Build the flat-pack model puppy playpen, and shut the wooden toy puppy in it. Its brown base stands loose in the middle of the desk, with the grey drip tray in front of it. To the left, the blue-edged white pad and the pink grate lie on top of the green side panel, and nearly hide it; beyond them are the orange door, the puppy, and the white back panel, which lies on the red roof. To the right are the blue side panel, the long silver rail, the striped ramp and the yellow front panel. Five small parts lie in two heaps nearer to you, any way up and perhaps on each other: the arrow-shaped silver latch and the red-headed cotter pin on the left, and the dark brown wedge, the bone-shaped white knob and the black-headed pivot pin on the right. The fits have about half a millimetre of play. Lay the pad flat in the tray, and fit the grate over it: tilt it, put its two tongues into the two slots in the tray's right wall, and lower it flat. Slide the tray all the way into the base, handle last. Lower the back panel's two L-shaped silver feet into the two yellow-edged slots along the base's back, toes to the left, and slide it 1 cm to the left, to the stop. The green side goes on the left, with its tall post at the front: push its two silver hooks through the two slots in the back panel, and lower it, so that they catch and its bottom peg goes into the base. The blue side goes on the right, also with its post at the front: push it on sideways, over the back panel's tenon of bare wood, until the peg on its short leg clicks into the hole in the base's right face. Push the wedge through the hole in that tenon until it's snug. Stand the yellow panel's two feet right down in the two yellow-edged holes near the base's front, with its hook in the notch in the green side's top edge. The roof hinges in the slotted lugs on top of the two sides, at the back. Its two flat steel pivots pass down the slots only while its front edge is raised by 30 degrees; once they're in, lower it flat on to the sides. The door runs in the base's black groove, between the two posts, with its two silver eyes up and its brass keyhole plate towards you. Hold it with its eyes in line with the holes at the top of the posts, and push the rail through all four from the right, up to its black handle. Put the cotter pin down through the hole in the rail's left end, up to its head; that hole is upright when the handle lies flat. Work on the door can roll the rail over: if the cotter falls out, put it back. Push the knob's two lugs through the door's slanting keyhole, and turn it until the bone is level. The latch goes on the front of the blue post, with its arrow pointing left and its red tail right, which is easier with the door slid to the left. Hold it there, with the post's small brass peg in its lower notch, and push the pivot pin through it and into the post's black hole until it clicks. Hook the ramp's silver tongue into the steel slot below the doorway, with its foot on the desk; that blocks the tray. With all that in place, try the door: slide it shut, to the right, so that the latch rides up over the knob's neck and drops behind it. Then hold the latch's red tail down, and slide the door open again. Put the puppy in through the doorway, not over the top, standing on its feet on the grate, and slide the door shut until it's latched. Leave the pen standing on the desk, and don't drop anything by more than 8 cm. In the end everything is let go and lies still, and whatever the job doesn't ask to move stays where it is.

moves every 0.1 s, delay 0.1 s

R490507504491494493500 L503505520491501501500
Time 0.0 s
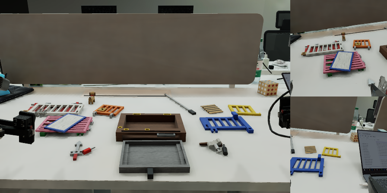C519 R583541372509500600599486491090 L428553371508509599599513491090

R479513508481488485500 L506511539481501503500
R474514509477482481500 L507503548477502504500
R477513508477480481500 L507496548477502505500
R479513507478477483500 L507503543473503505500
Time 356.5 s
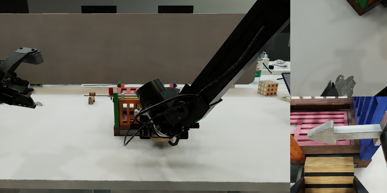C519 R512577406502553585600500498056 L432554382536577553582501442000

R499503499
R499502499
R499503499
R499502499
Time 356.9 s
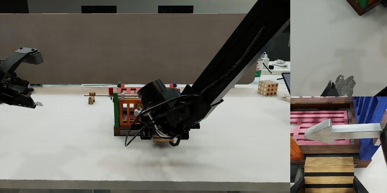C519 R512577407501553584600500499056 L432554382536577553582501442000

R499502499
hold
hold
hold
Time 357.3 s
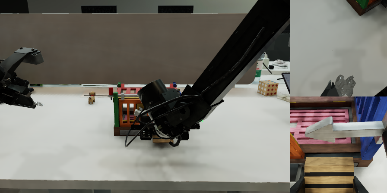C519 R512578406500554584600501499056 L432554382536577553582501442000

R500502499
R500502499
R499503499
R499503500
R500503500
R501503500
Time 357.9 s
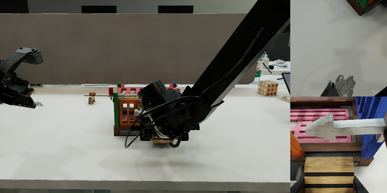C519 R512578406500554584600501500056 L432554382536577553582501442000

R501503500
R501504499
R500504499
R500504500
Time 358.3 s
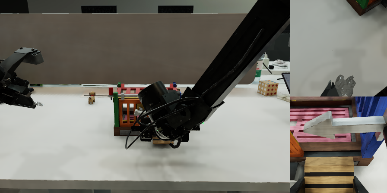C519 R512579406500554584600501500056 L432554382536577553582501442000

R500503500
R500504501
R500506501
R500505501
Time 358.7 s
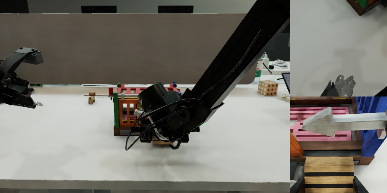C519 R512579406500554584600501500056 L432554382536577553582501442000

R500503501
R500502500
hold
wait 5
R500500501500500500514 L501501500
